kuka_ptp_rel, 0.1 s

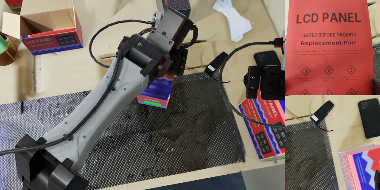R joints 16 80 84 -65 11 17, 326 -247 255, 52 -5 -86, -7 -100 1, 97. L joints -40 126 123 -55 -12 -20, 444 -14 183, 53 -16 -83, -28 -96 1, 88. Camera 108 56 747, 37 -2 -93, -7 -100 0

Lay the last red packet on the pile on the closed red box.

R: PTP_REL {A1 -0.05, A2 0.03, A3 0.00, A4 -0.05, A5 -0.05, A6 -0.05}
R: GRIP(98.2)
L: PTP_REL {A1 0.00, A2 -0.04, A3 -0.07, A4 -0.01, A5 -0.01, A6 0.01}
L: GRIP(69.2)
